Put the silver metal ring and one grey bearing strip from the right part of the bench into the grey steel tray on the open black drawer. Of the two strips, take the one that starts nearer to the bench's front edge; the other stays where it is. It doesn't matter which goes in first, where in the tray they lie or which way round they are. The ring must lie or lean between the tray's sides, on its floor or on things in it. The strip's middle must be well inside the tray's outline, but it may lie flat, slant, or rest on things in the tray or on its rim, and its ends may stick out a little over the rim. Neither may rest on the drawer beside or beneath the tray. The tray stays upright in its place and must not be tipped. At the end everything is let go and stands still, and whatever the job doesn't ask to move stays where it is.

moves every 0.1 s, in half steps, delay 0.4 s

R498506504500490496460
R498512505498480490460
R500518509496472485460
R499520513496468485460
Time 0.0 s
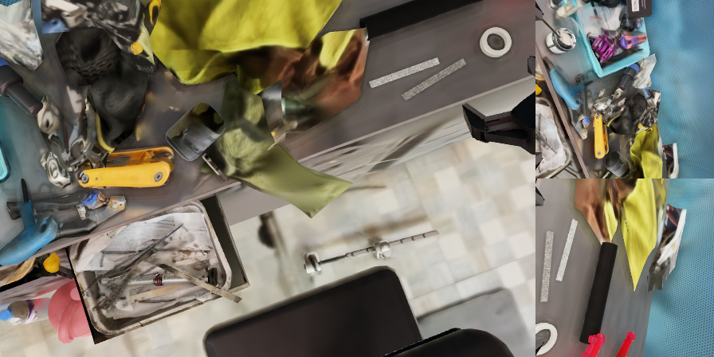C581 R576694315453557567581498558107e609689204 L406663223501558581600502497107e451678138

R499520513496468485462
R499520513497468483475
R499520513497466483490
R499522513497466483500
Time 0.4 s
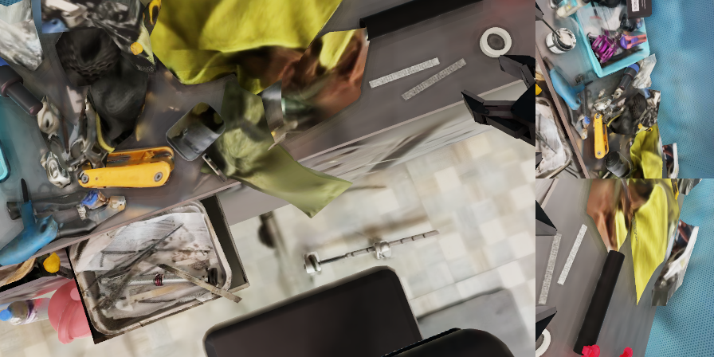C581 R575697316447561558571494570060e616687209 L406663223501558581600502497107e451678138

R498522514497466483500
R497522512496466485500
R499520513497468483500
R501520513497468483500e535456558
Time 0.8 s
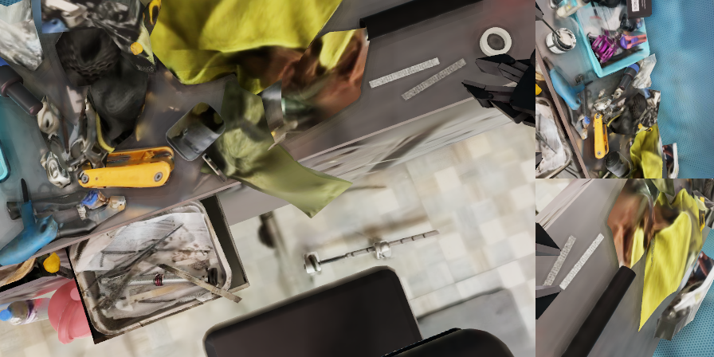C581 R575701318442570541548489587029e629680219 L406663223501558581600502497107e451678138

R498520514497466483500
R501520513497466483500
R499520513496466485500
R500518515496468485500
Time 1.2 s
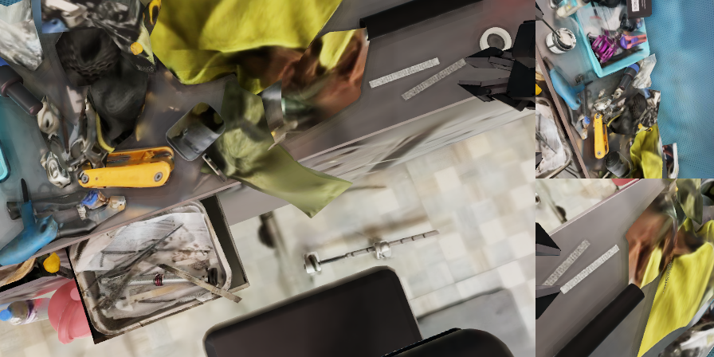C581 R574705320441576527527487595029e635673228 L406663223501558581600502497107e451678138

R500518515497468483500
R500518515498466484500
R500518515498466484500
R499518517497468483500
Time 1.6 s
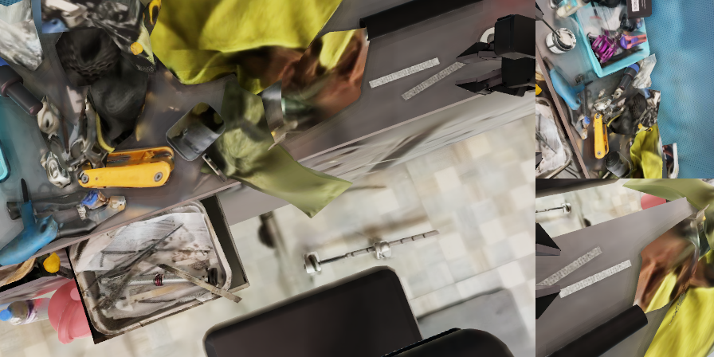C581 R574709322445583510501488599029e639666239 L406663223501558581600502497107e451678138

R499508513498482490500
R497506512499484493500
R499510508498478490500
R498510510500480491500
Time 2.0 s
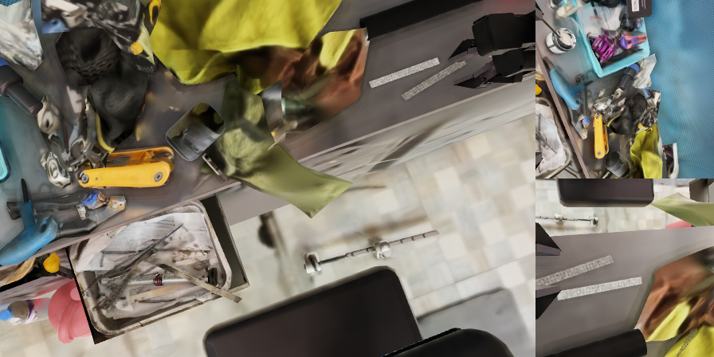C581 R574714324456590494473493596029e637661251 L406663223501558581600502497107e451678138

R497504507500490496500
R498506505498490495500
R498508505498486495500e489488524
R497508507498484495500e490486526
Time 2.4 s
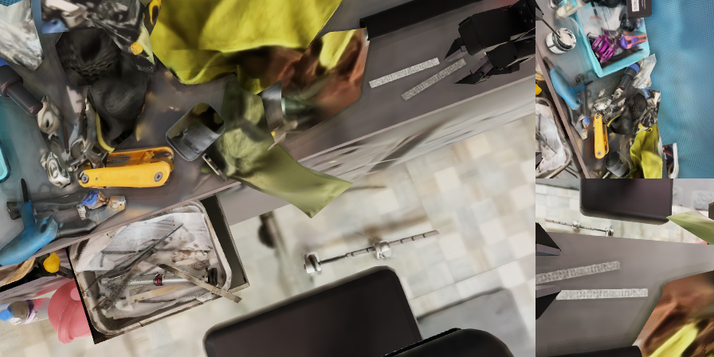C581 R574716326463592488460496592029e634660257 L406663223501558581600502497107e451678138

R502508510500484491500
R501506507501490494500
R497502503
hold
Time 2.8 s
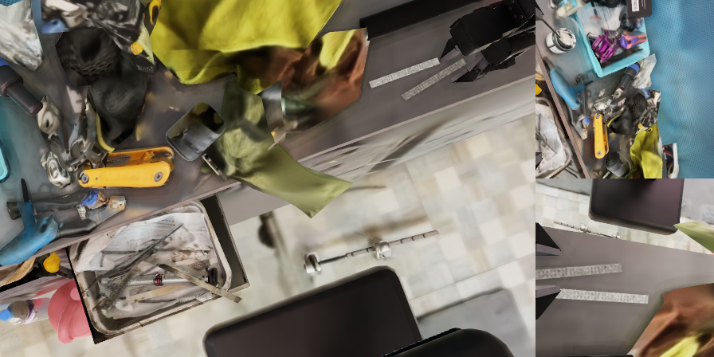C581 R573717327467593484453498589029e631660260 L406663223501558581600502497107e451678138

hold
hold
R498504499
R500508500
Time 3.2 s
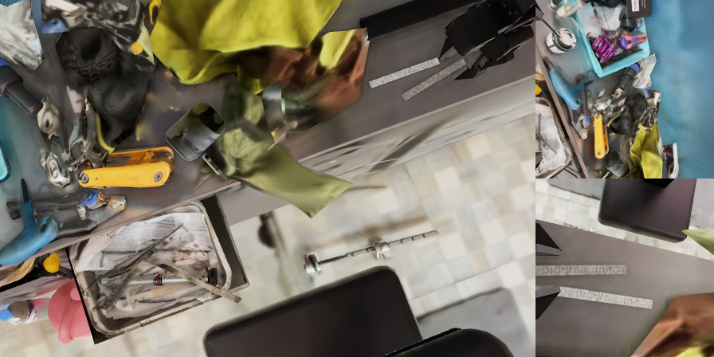C581 R573718328471594482449500586029e630659263 L406663223501558581600502497107e451678138

R500512500500498500500
R500510500
R500508500e504488506
R500510500e506486507
R506510501498498499500
R504508502
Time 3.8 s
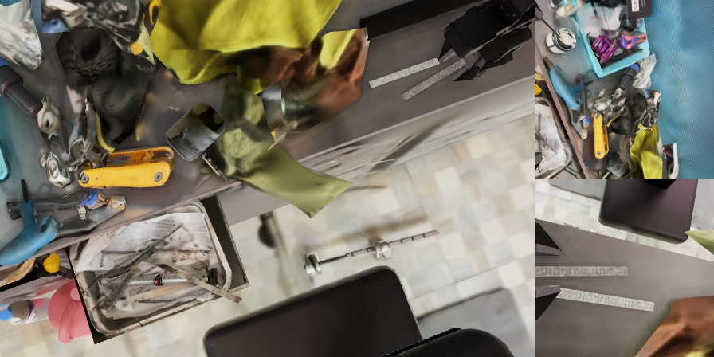C581 R573720328471594482448500585029e629659263 L406663223501558581600502497107e451678138

R501508503
R498508499
R500510500
R500510500
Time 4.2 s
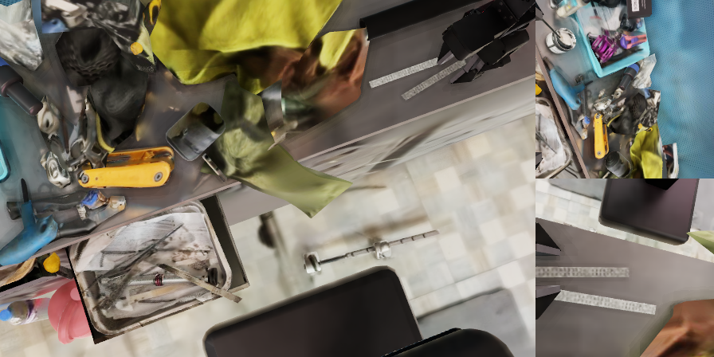C581 R573722328471594481447501585029e630658264 L406663223501558581600502497107e451678138

R500512500e503492503
R500500500
R500500500
hold
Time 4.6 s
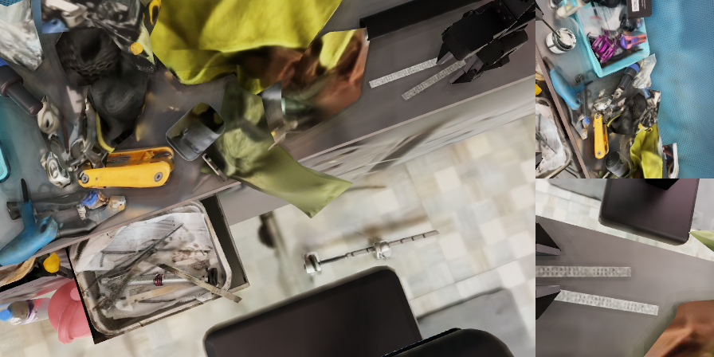C581 R574723328471594481447501585029e629658264 L406663223501558581600502497107e451678138

hold
R500500500499500502471
R500500500499500502471
R500502500502500501483
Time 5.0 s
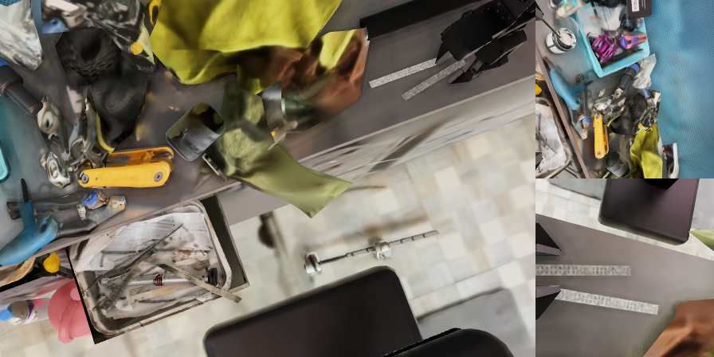C581 R573723328471594481447500585029e629657265 L406663223501558581600502497107e451678138

R500502500502502501491
R503502499500502500491
R503502499498500499491
R503488499
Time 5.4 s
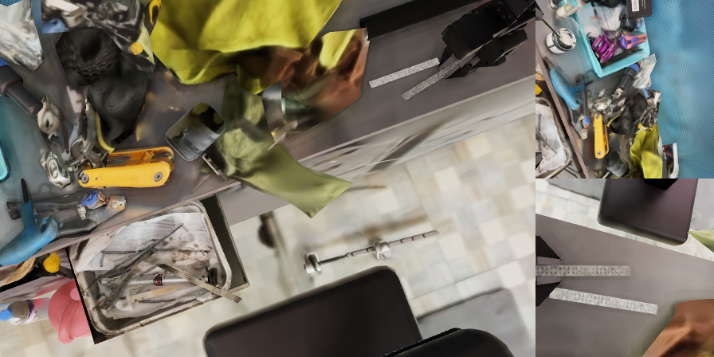C581 R573723328470593481446500584010e629657265 L406663223501558581600502497107e451678138

R501474498
R493450497
R489432495
R492452499
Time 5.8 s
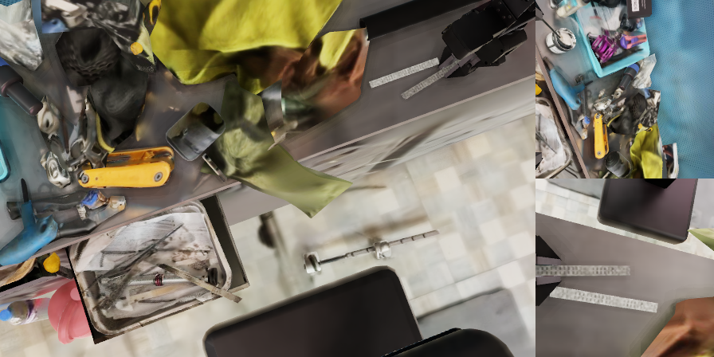C581 R573723328470593481447500585010e630657265 L406663223501558581600502497107e451678138

R497480501
R500496500
hold
hold
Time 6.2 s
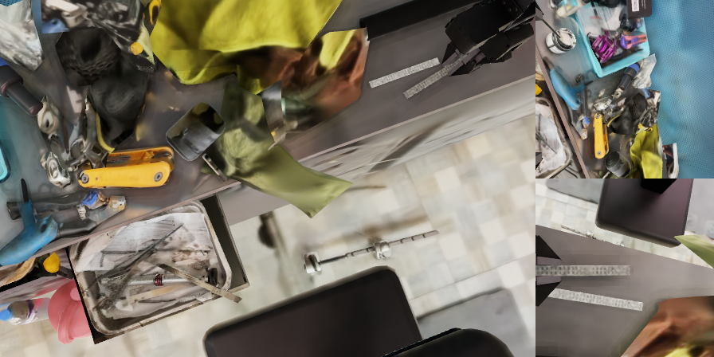C581 R572714327470593480447501585010e632654265 L406663223501558581600502497107e451678138

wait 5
R481498485499502502491
R463496470498504504491
R451494458498504504491
R447494452498506504491
R443494450498506505491
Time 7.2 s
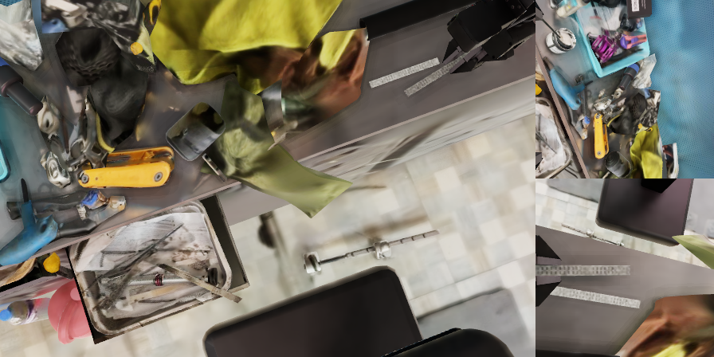C581 R571713326470593481447500585010e632654264 L406663223501558581600502497107e451678138

R446496449498504505491
R443496450498504505491
R442494449498504505491
R441494451498504505491
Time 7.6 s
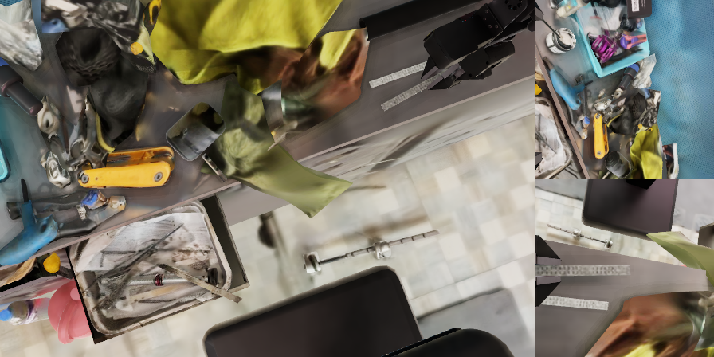C581 R561711318466592481451500587010e633655262 L406663223501558581600502497107e451678138

R442496449498504505491
R440498449499506506491
R440500449499506506491
R438502448498506505491
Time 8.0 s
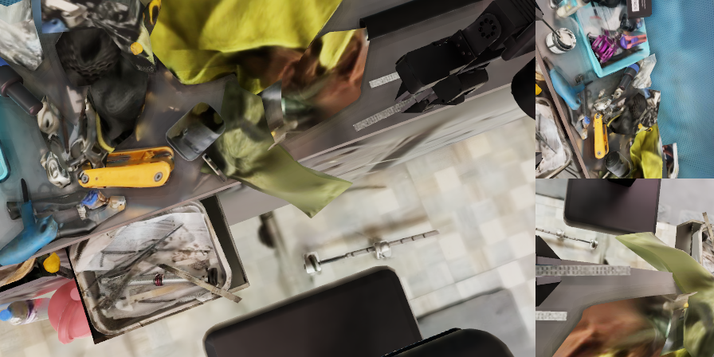C581 R549710308462591482456500590010e632659260 L406663223501558581600502497107e451678138

R439502450498506505491
R439502450500506504491
R439504450500506504491
R437504450499506506491
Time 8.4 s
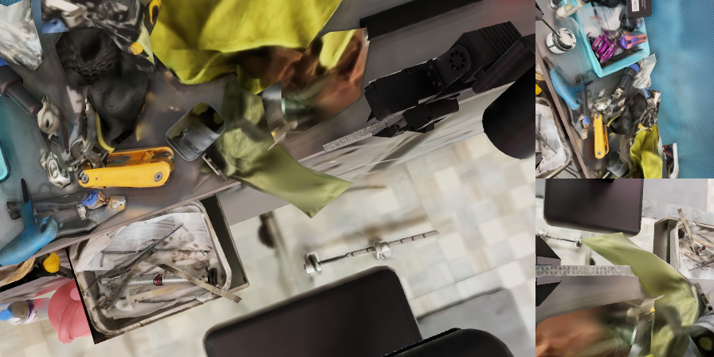C581 R539709300458589483461499592010e629663259 L406663223501558581600502497107e451678138

R436506451501508507491
R436508451502508505491
R437510450500508504491
R436508451502508505491
